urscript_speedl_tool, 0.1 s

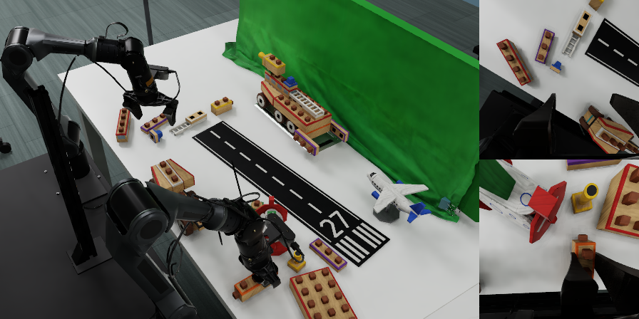R 51 956 671, 18 98 12, 54 0 -84, 31. L -231 857 1122, 13 98 14, 93 -7 -36, 98. Camera 994, 0 67 74, 100 0 0

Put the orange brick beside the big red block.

speedl(in_tool([0.000, 0.000, 0.000, 0.01, 0.02, 0.03]), a=5) # right
rq_move(255) # right
speedl(in_tool([0.000, 0.000, 0.000, 0.00, 0.00, 0.00]), a=5) # left
rq_move(0) # left
